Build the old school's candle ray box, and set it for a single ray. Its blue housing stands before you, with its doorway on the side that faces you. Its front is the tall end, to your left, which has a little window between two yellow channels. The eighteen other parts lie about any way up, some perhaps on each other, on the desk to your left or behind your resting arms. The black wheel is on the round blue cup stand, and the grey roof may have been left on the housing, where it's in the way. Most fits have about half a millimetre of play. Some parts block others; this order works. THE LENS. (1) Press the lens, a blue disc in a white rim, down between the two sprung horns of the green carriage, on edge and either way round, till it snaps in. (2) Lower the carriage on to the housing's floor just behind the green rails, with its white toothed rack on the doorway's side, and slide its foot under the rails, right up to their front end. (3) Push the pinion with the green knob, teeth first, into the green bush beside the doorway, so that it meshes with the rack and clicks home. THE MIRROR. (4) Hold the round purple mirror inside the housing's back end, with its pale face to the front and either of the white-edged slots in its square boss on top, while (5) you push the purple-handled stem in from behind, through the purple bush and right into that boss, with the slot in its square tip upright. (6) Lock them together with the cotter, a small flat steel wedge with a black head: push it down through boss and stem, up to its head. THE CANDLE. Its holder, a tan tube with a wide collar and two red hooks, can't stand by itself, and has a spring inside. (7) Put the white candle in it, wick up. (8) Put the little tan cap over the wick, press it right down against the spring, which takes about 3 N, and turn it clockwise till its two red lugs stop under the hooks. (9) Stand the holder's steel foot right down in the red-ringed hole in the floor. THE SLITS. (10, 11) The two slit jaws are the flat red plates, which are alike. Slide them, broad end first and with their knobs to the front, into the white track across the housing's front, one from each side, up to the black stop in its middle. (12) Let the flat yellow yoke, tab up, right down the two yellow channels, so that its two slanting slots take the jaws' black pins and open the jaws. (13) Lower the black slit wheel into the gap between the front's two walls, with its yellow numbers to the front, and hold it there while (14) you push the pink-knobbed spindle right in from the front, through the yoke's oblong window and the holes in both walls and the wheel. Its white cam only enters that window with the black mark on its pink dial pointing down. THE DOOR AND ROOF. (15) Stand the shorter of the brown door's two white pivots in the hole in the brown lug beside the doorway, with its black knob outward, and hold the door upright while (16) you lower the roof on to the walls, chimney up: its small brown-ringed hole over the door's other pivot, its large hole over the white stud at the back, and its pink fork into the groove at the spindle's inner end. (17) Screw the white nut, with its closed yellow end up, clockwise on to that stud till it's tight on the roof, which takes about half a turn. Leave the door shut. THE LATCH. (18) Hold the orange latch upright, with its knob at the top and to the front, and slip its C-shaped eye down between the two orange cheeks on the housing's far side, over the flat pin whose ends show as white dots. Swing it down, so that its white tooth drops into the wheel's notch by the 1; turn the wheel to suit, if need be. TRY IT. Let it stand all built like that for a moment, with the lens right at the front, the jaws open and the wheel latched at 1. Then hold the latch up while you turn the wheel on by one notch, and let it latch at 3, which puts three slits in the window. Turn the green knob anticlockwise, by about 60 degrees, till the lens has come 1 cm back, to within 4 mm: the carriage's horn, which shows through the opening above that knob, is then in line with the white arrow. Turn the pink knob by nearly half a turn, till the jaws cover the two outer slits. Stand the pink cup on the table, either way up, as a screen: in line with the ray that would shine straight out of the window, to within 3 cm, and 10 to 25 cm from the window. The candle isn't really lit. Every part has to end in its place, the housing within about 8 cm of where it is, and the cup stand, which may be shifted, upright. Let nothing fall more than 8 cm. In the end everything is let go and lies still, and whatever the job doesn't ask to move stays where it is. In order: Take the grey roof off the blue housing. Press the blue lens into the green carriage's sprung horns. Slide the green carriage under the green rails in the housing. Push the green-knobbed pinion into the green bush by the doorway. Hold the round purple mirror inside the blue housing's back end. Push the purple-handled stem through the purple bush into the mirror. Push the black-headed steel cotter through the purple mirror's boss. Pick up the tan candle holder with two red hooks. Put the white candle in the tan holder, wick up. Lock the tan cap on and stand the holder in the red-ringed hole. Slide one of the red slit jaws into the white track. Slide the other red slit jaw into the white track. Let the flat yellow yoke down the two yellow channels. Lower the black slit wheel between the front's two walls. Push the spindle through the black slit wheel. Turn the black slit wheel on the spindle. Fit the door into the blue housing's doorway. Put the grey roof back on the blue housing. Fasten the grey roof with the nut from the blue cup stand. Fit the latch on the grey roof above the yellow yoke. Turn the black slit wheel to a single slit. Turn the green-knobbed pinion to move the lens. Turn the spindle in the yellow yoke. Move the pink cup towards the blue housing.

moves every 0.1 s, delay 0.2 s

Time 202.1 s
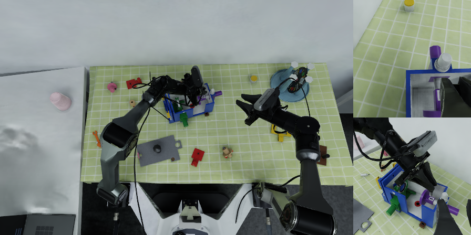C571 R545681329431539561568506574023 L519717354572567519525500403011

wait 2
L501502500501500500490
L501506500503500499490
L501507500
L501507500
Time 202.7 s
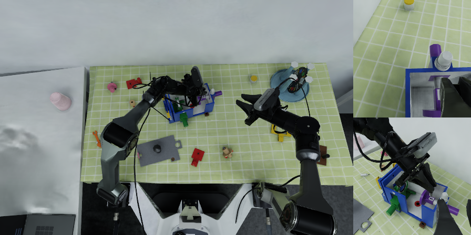C571 R545681329431539561568506574023 L519718354572567519525501403011

L501504500
L501504500500501500490
L501505499
L501505499
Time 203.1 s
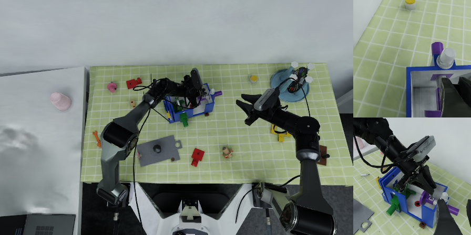C571 R545681329431539561568506574023 L519720354573566520525502403011

L501505499
L501507499
L501509500
L501510500
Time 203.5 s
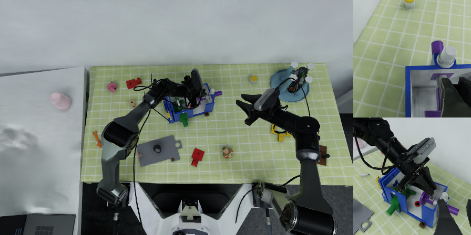C571 R545681329431539561568506574023 L519721354573566520525502403011

L501507500
L501504500
hold
hold
